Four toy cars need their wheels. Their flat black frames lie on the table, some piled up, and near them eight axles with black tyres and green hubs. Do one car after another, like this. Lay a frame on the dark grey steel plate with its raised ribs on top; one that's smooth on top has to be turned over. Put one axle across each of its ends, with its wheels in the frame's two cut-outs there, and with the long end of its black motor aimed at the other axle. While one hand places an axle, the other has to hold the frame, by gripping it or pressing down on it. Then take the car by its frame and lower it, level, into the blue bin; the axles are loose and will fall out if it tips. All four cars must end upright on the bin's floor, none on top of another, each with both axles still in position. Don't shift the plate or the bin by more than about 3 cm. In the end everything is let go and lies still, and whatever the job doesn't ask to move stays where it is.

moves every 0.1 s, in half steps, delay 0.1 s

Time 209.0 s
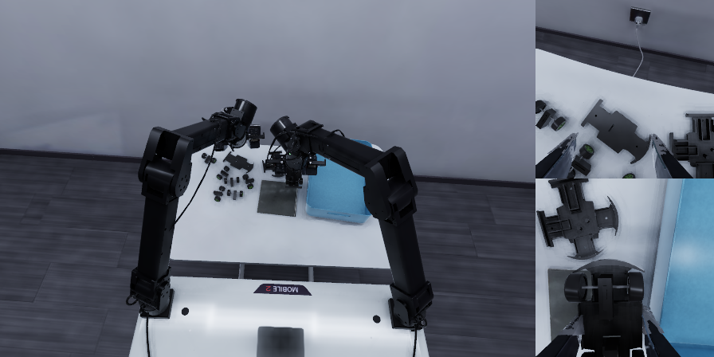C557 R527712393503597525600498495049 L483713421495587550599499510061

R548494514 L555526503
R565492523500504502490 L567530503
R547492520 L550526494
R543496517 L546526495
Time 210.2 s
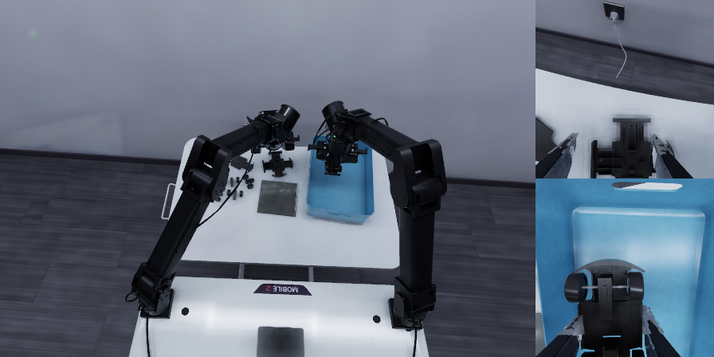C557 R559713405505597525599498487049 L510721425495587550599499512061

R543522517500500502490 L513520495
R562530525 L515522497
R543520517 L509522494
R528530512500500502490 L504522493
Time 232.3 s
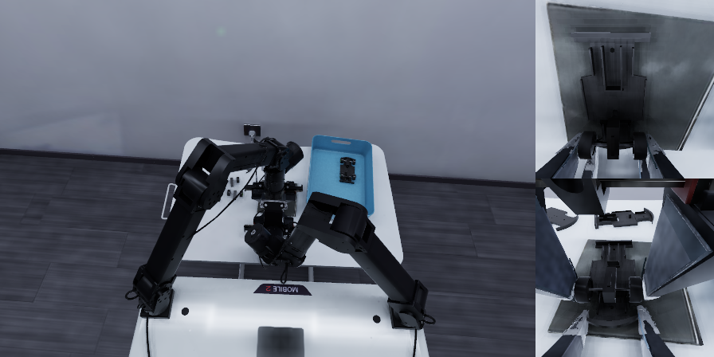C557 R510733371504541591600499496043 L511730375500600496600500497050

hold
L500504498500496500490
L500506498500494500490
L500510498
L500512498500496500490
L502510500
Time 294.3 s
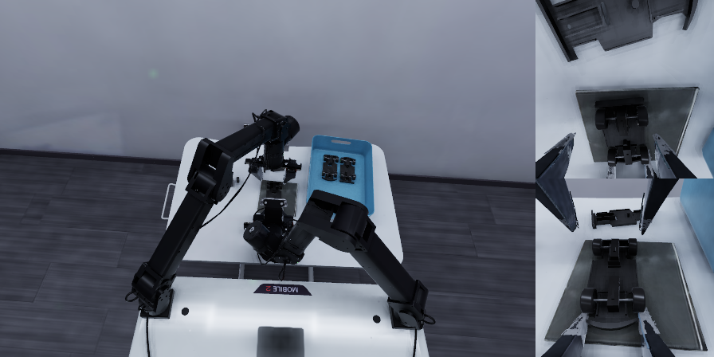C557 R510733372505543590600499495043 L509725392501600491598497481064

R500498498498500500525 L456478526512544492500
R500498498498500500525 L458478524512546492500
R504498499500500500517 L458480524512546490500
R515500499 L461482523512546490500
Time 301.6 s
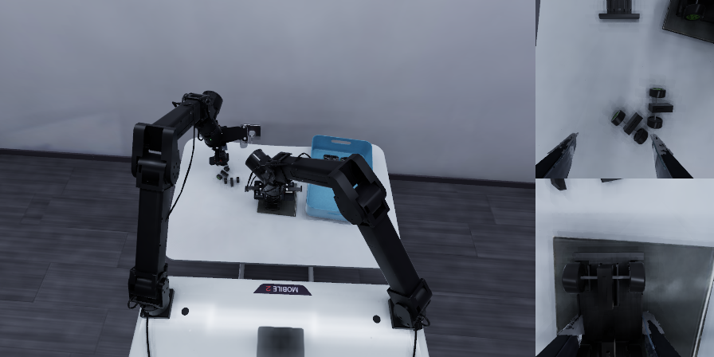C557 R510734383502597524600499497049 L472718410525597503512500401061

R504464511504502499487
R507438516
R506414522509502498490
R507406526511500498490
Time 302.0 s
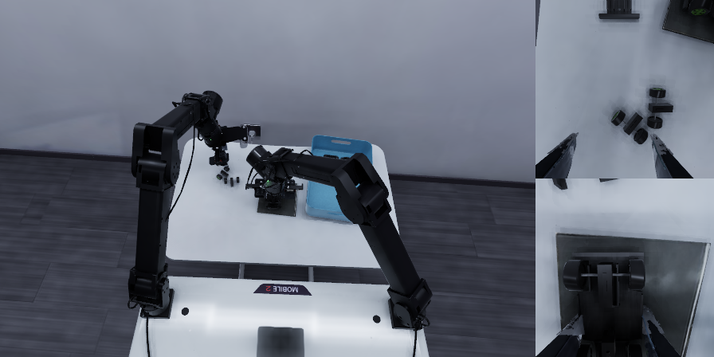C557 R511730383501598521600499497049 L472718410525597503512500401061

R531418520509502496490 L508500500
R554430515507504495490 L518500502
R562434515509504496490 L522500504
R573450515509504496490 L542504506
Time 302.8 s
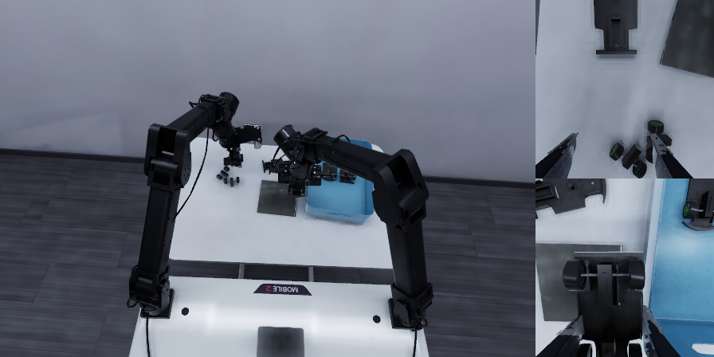C557 R530712384502598520600499492049 L486720411526597502510499400061

R563486511511502496490 L543508511
R584486511511506496490 L551512510
R556484517513504497490 L536508501
R552488515511502496490 L529504500
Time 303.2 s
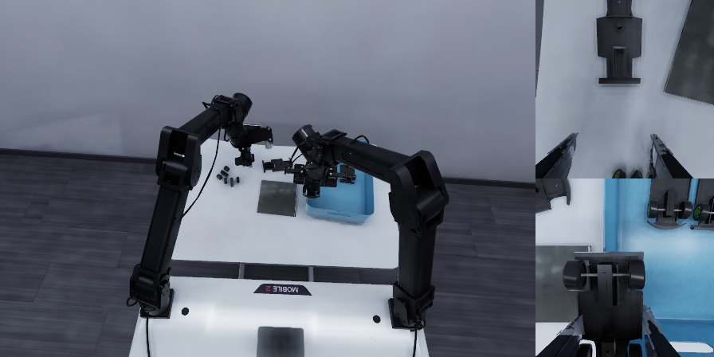C557 R540712383503598520599499490049 L493722413526597503511500401061

R561494510511502498490 L527504506
R582496510509506496490 L529508508
R556492515511504496490 L517506506
R552498515511502496490 L516506501
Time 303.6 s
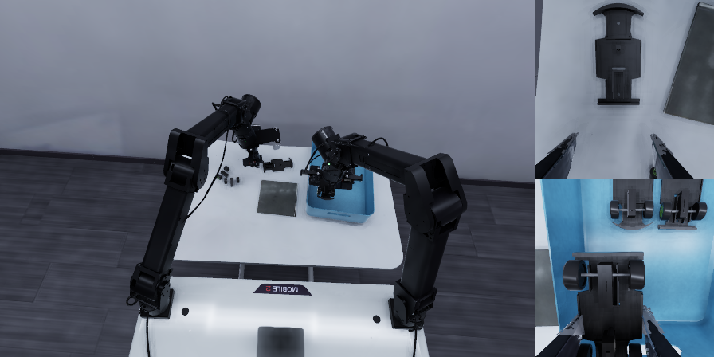C557 R552714382503598520599500487049 L498724413525597503511500401061

R561504510511502496490 L513506505
R582510510509504494490 L513508505
R554502515509502494490 L510504502
R543514517509500494490 L504502501
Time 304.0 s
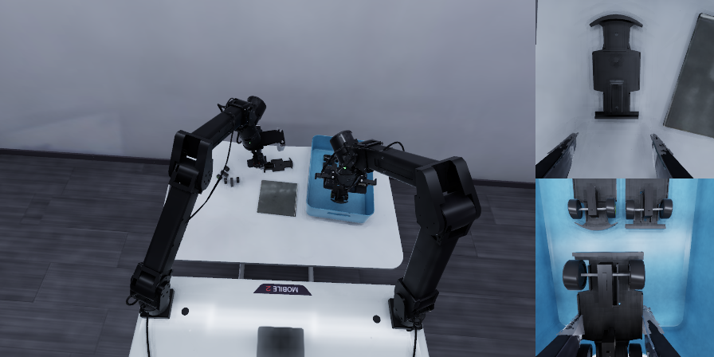C557 R562717380503598521599500485049 L501726413525597502511499401061

R544530515509500494490 L499504504
R553536511509504494490 L497506505
R534536515509502494490 L497506504
R517532518509500494490 L497502505
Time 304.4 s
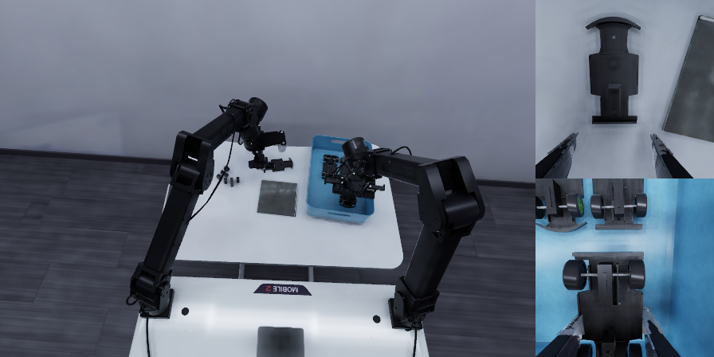C557 R569723380503598521599500484049 L502727413525597502511499401061

R509526518507500495490 L497500505
R511516517507502493490 L497498505
R509512516507502493490 L497498505
R511512515507500493490 L499498506
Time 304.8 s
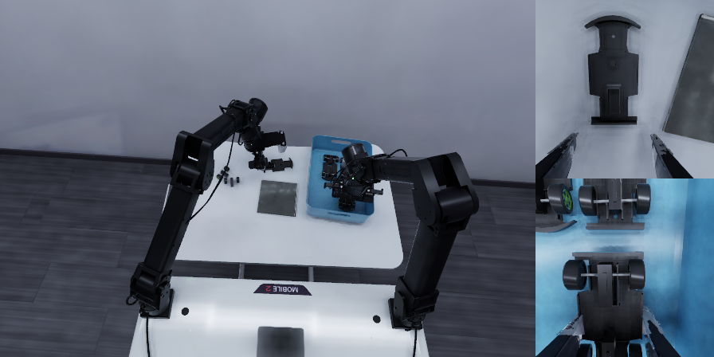C557 R569729380502598522599501485049 L502727413525597502511499401061

R512512513507502493490 L497498505
R511510515507502493490 L497498505
R509504514507502493490 L497498505
R509502514507502493490 L497498505
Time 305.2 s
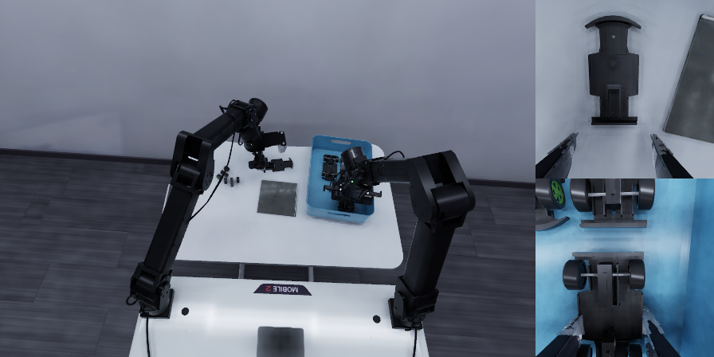C557 R569732380502598522599501485049 L502727413525597502511499401061

R511504515507502493490 L497498504
R511504515507502493490 L497498505
R510500512506500493490 L497498504
R511496515506502493490 L499496504
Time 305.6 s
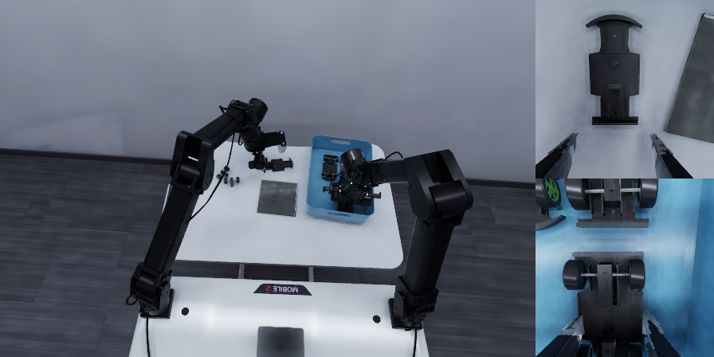C557 R569734380502597522599501485049 L502727413525597502512499401061

R512494513506502493490 L499496504
R509494514507502493490 L498496502
R510494512507502493490
R512492513507502493490
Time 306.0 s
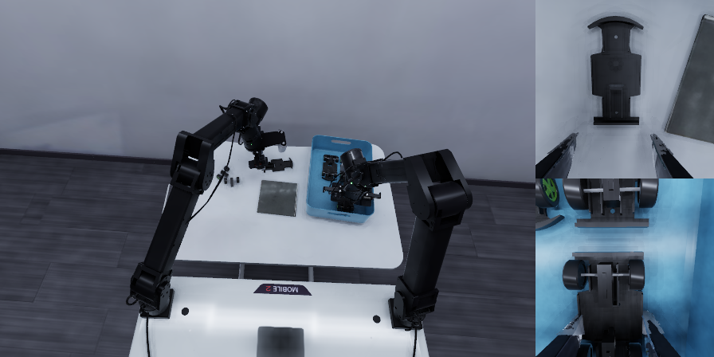C557 R569734380502597522599501485049 L502727414525597503512500401061

R512492513506502493490 L499496504
R509492514506502493490 L499496504
R509492514506502493490
R512492513506502493490
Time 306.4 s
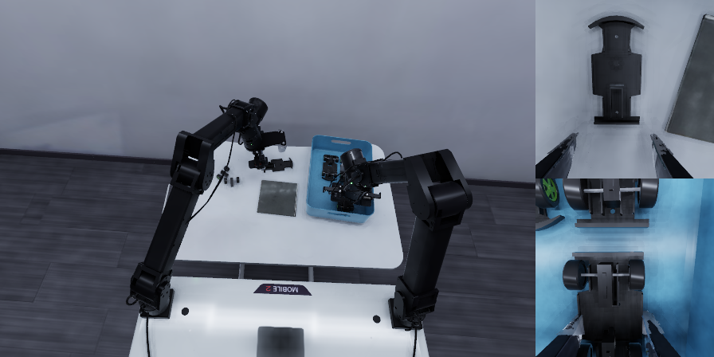C557 R569734380502597522599501485049 L502727414525597503512500401061

R512494511506502493490
R510494510506502493490
R510494512506502493490
R512494513506502493490
R512494511506502493490
R510494510506500493490
R510494512506500493490
R510494512506502493490
R512494513506502493490
R512494513506502493490
R510492512506502493490
R510492512506502493490
R512492513506502493490
R512494513506502493490
R510494512507502493490
R510494512506502493490
R512492513506502493490
R512492513506502493490
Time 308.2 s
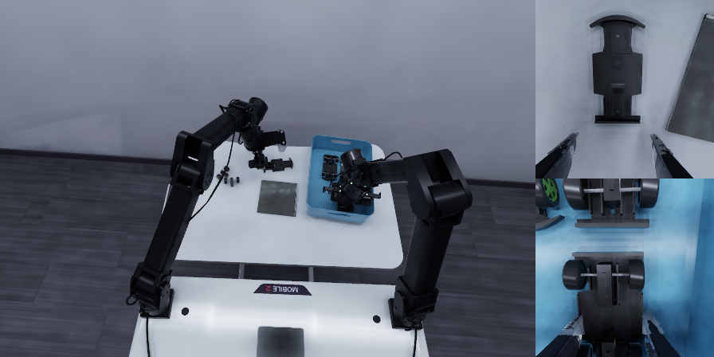C557 R569734380502597522599501485049 L501727414524597503512500401061

R510494510506502493490
R510494512506502493490
R512492513506502493514 L504514499
R512492513506502493507 L510530500
R510492510506502493500 L510540500
R510494510506502493500 L506542499500498500500
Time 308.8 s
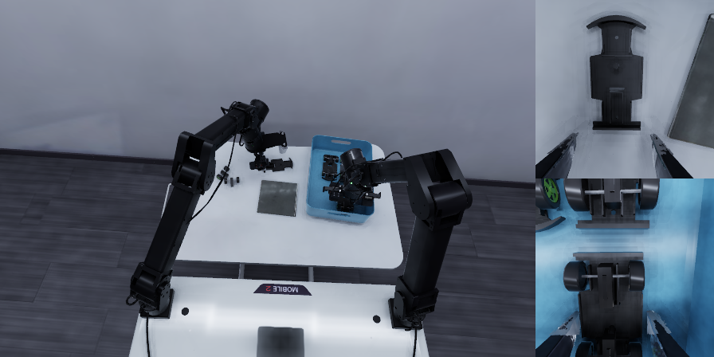C557 R569734380502597522599501485057 L502730414524597503512500401061

R512476511506502493500 L502530502
R512460511506502493500 L501522504
R511434517507502493500 L502512502
R509420518507502493500 L500506502
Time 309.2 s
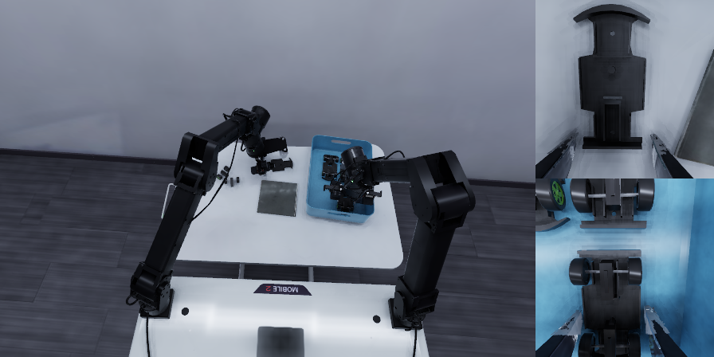C557 R569731380502597522599501485056 L503735414524597503513500401061

R511418517506502493500 L500506500
R511420518504502493500 L500508500
R510420520504502493500 L500508500
R511446517504502493500 L500506500
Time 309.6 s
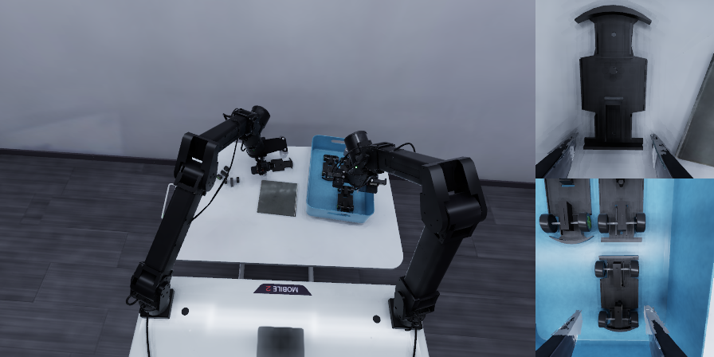C557 R569717383502597523599502485056 L503735414525597503513500401061

R512458513504502493500 L500506500500500500477
R512460513504502493500 L500506500500500500477
R509458516506502493500 L498500500500500500487
R509464514506502493500 L498494500500500500489
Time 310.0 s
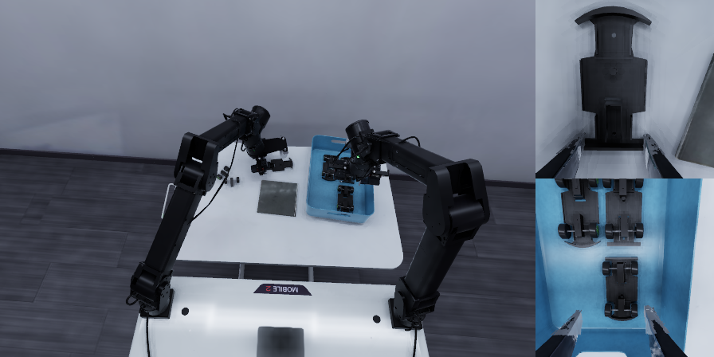C557 R568710385502597523599501485056 L503735414525597503513500401049

R512476511506502493500 L498480500500498502489
R512482511506502493500 L498464498500498502489
R512486511506502493500 L504456482500484500490
R512486513507500493500 L506454469502470498490
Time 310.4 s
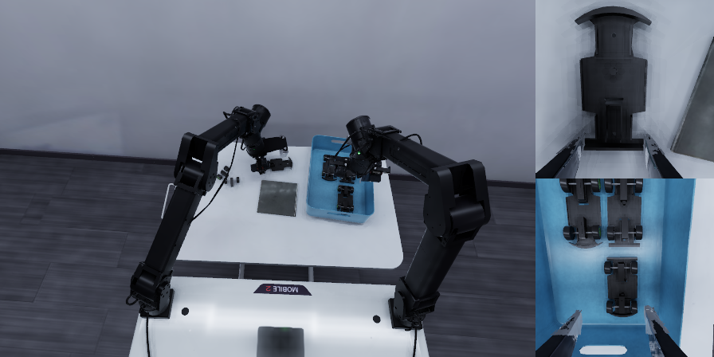C557 R568707385502598522599501485056 L503733413523597502515499401049

R510488512507500493500 L511462464505458497490
R510488512507502493500 L513472466505454497490
R510488512507502493500 L511480467505452497490
R512488513507502493500 L509482467505452497490
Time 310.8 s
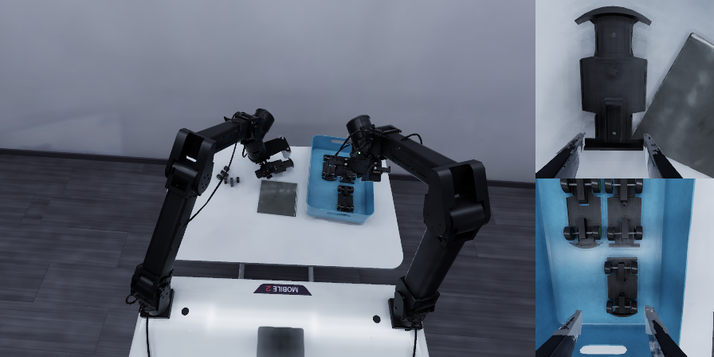C557 R568707385502598522599501485056 L504728404521597507537499407049

R512488511507502493500 L511484466505452497490
R512488511507502493500 L511484466505452497490
R512488513507502493500 L509486465503452496490
R510490512507502493500 L509488465503452496490
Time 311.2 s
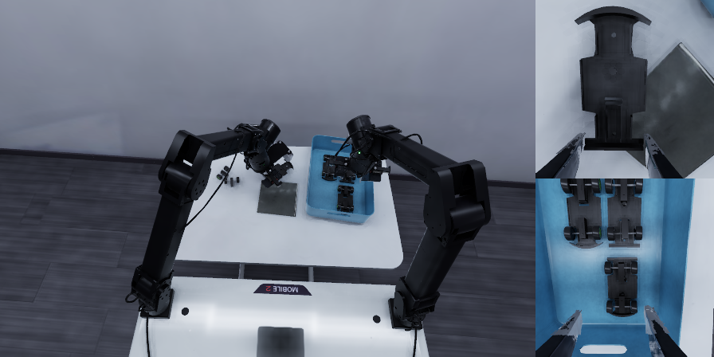C557 R568707385502597522599501485056 L506726395518597514562500421049

R510490512506502493500 L507490465505452497490
R512490513506502493500 L510490463505452497490
R512490511507502493500 L510490463505452497490
R511492508506502493500 L507490465505452497490
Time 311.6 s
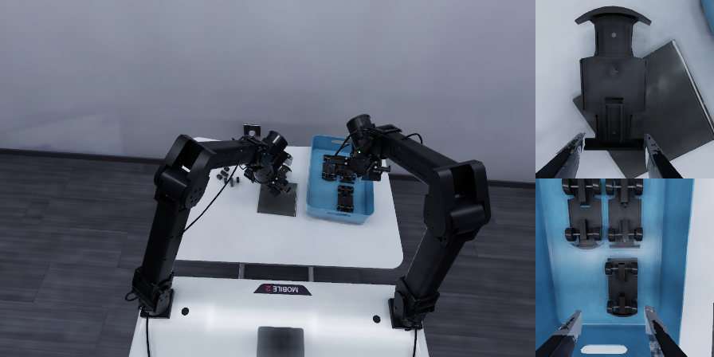C557 R568707385502597522599501485056 L507726386514597518581500442049

R510492510506502493500 L506492462502452498490
R512490513507502493500 L506492462502452498490
R512490513507502493500 L503494464502454498490
R510490512507502493500 L502494470504460499490
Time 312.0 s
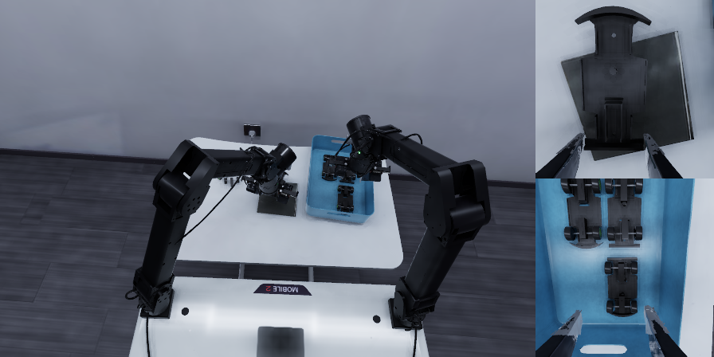C557 R568707385502597522599501485056 L509725378508597522594499466049

R510490512507502493500 L498494479504470501490
R512490511506502493500 L497496485504476501490
R512490511506502493500 L497496487502478500490
R512490511507502493500 L497496487502480500490
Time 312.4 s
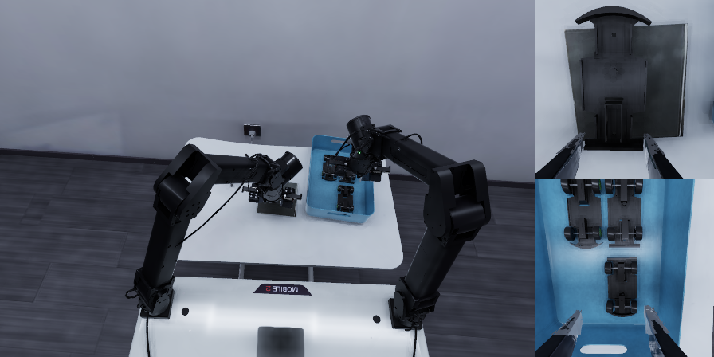C557 R568707385502597522599501485056 L510725373504597523599500483049

R510490512507502493500 L498496489502482500490
R510490512507502493500 L496496489504484501490
R512490513507502493500 L495500493504488501490
R512488513507502493500 L496502497504492501490
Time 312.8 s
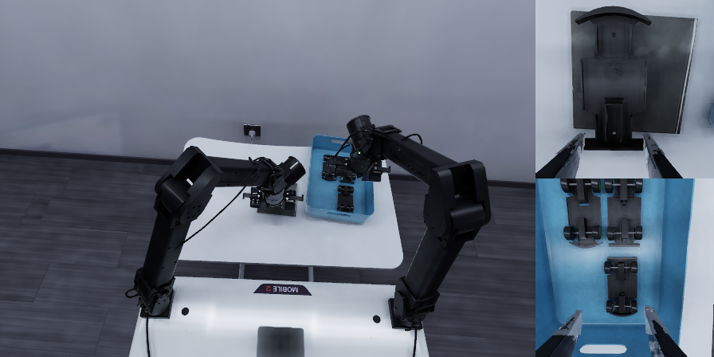C557 R569707385502598522599501485056 L510726370502597523600499493049

R512488513507502493500 L497500504504496501490
R510490512507502493500 L497500505
R510490512507502493500 L497500505
R512488513507502493500 L497500505
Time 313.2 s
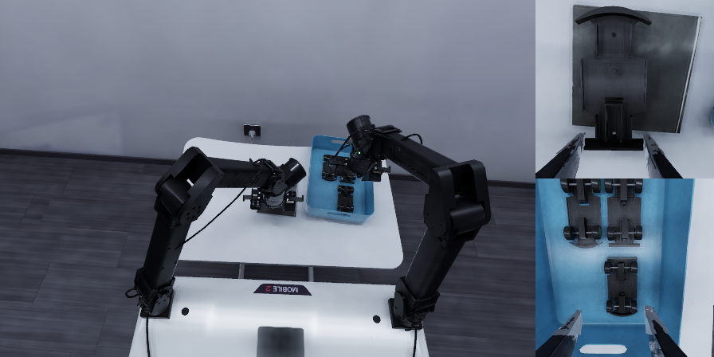C557 R569707385502598522599501485056 L510726370502597523600499495049

R512488513507502493500 L495500503
R510490512507502493500 L495500505
R510490512507502493500 L495500505
R512488513507502493500 L497500505
R512488513507502493500 L497500505
R512490513507502493500 L497500505
R510490512507502493500 L495500505
R510488512507502493500 L497500505
R512488513507502493500 L497500504
R512488513507502493500 L496500501
R512490513507502493500 L498500502
R510490512507502493500
R510488512507502493500 L497498504
R512490513507502493500 L497498504
R512490513507502493500 L497500504
R510490512507502493500 L497500504
R510488512507502493500 L497498504
R512488513507502493500 L497498504
R512490513507502493500 L497500504
R512490513507502493500 L497500504
R510490512507502493500 L497498504
R510488512507502493500 L497498504
R512490513507502493500 L497500504
R512490513507502493500 L497500504
R512488513507502493500 L497498504
R510490512507502493500 L497512504
R510490512507502493500 L497526505
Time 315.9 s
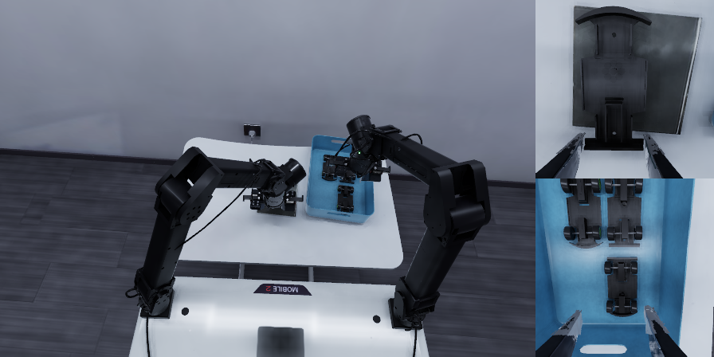C557 R568707385502598522599501485056 L510726370502597524600499495049

R512490513507502493500 L497534505
R512488513507502493500 L497534505
R512490513507502493500 L499526506500500502490
R510490512507502493500 L499518504
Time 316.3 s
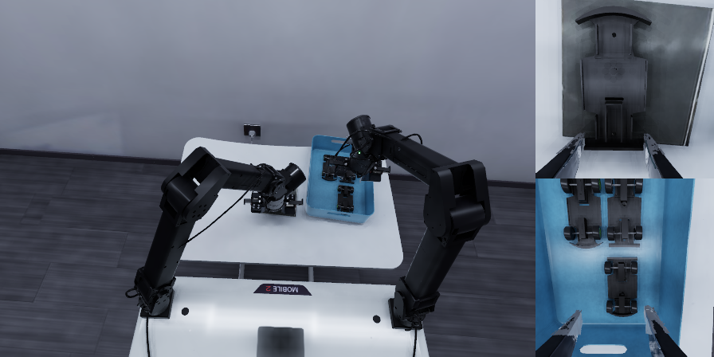C557 R568707385502597522599501485056 L511732370501597524600500495049

R510490512507502493500 L499510504
R512488513507502493500 L499504504
R512490513507502493500 L499502504502500500514
R512490513507502493500 L497500504502500500510
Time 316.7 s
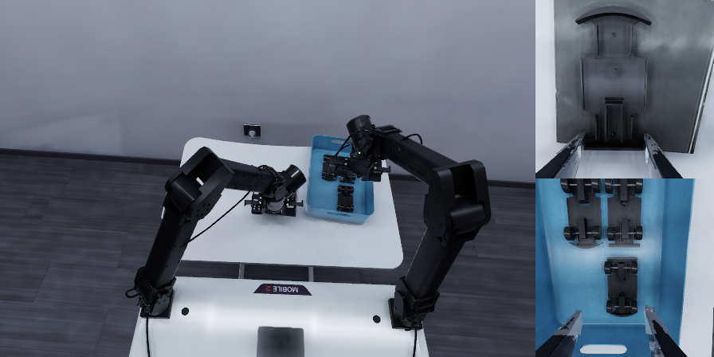C557 R568707385502597522599501485056 L511734370501597523600500495050

R510490512507502493500 L497500504502500500506
R510490512507502493500 L497502504
R512488513507502493500 L495486503
R512490513507502493500 L493472503500504502500
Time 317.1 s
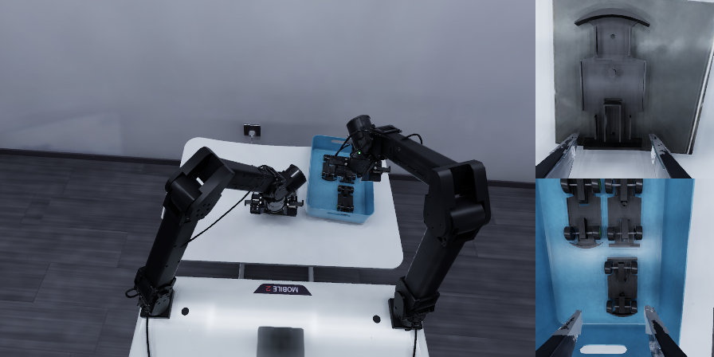C557 R568707385502597522599501485056 L511733370501597524600500495059

R510490512507502493500 L483466511499518506500
R510490512507502493500 L477466522499532506500
R512490513507502493500 L469478524496542509500
R512490513507502493500 L469484524496546509500
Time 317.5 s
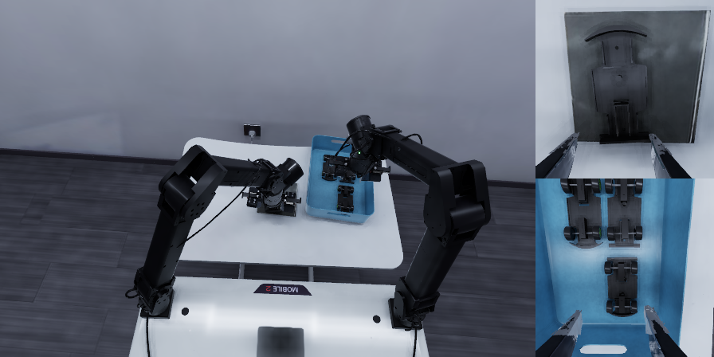C557 R568707385502597522599501485056 L508729373501597523599503484059

R498488508512500492500 L471486523496548509500
R487488505516500493500 L471486523496548509500
R464490499526500491500 L475488522496544507500
R447492498537502491500 L476490520496542507500
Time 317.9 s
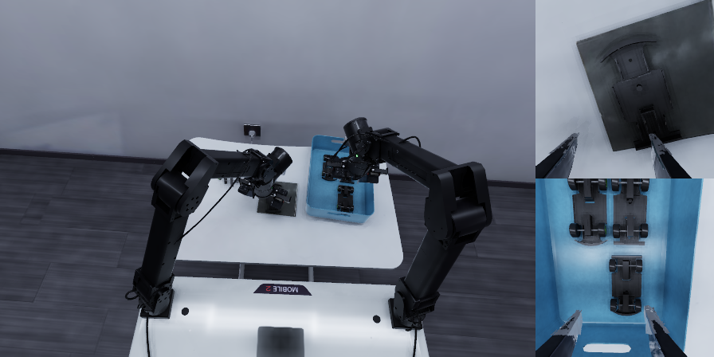C557 R566707383502597525599501487056 L502727377501598519590508458059

R453490501535502491500 L483492515499534506500
R454488507538504493500 L483492515499532506500
R450490504540504492500 L480492516497532505500
R449490502538504493500 L483494515497530504500
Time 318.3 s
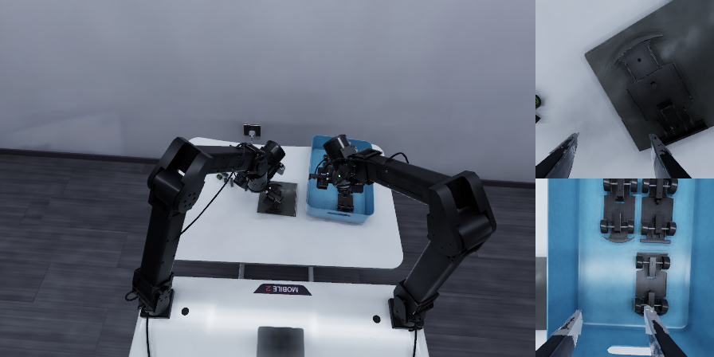C557 R554709379504591540600500490056 L498726381500598518579511440059

R446488503540504494500 L481496513497532505500
R444486503544506495500 L479498514496534507500
R446486503542506496500 L481498514495532505500
R446488503540506496500 L481500513495532505500
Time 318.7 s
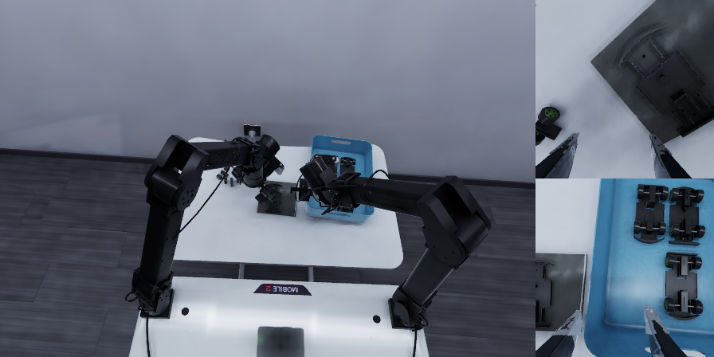C557 R542710376504582556600500493056 L495725384500599516566512426059

R443490501542506496500 L479500514494532507500
R445490499540506496500 L481500513497530505500
R445490499541506498500 L479500512497532505500
R443492499543506499500 L479500514494534507500
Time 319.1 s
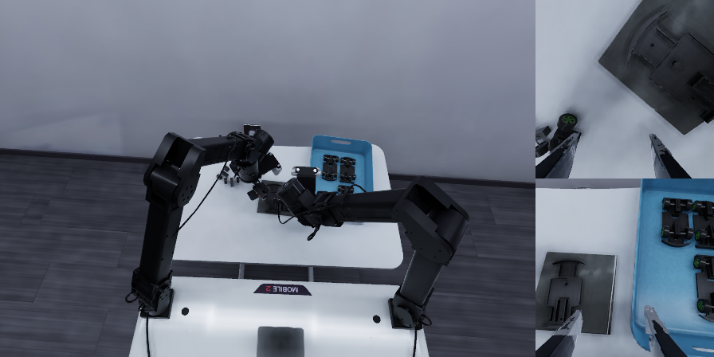C557 R530713372504571570600499496056 L491725387499599515551513415059

R445492497539506498500 L481500514495532505500
R447496498539506500500 L479500512495532505500
R445500497541508500500 L479500512494534507500
R453500499536506501500 L481500513497530505500
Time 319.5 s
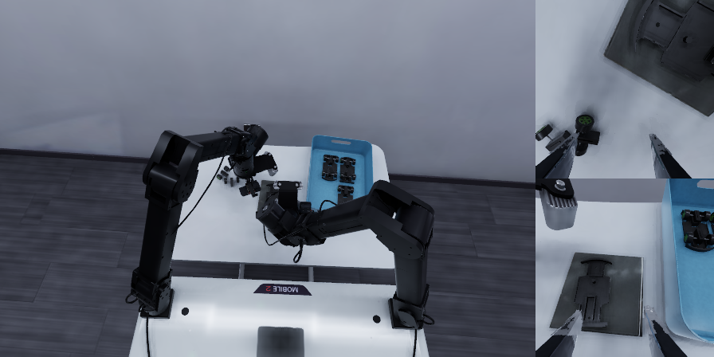C557 R518717369503558582600497498056 L487725390498599513534513407059

R465506503532508502500 L477500514496536507500
R472514507530508502500 L474500517494542509500
R486518507522508500500 L469500520494546509500
R498512510516508501500 L467502520494546509500
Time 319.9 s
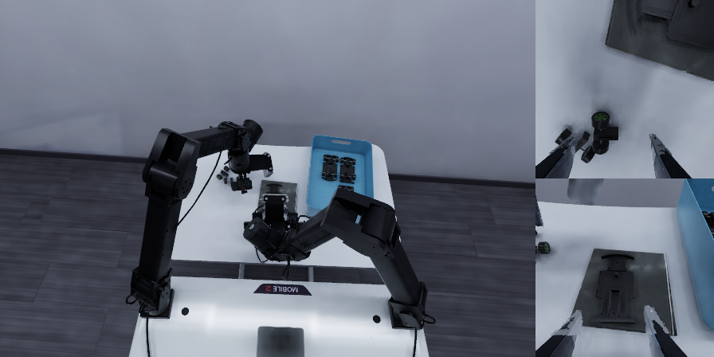C557 R510724367502547588600497499056 L483725394496599511512512401059

R505500513514510503500 L467502520494546509500
R506496511512510502500 L469500520494548509500
R506488509512508500500 L469500520494548511500
R508482510512508500500 L469500520494548511500
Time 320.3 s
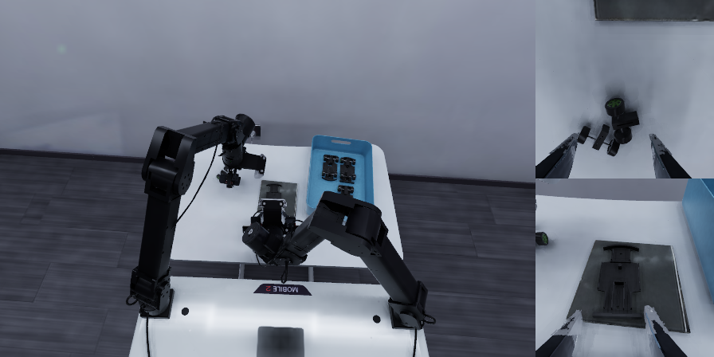C557 R509728368502546589600498499056 L477725399494599510484509402059

R508480510512508500500 L470502518494544509500
R510480510512510500500 L472504517494540509500
R511482508510510500500 L482502511495528505500
R511480508510510500500 L484502507495524505500
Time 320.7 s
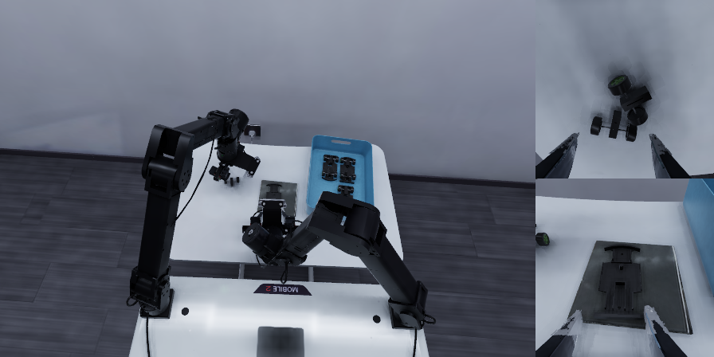C557 R509728368502545589600498499056 L472725403491599509460505408059

R511480508510508500500 L487502505495522503500
R511480508510508500500 L489504506497518504500
R509480508510508500500 L489504504497516504500
R508480510510508502500 L487504505497514504500
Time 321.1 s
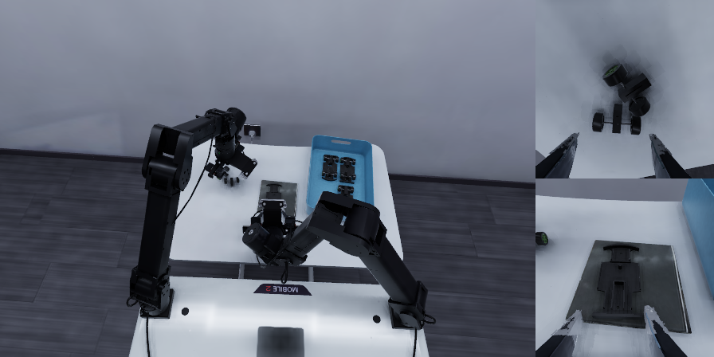C557 R509729368502545589600498499056 L470725404490599509449503414059

R508480510510508502500 L489508504498512502500
R508480510510508502500 L491512502498508502500
R507480507510508500500 L498510500
R507480507510508500500 L498506498
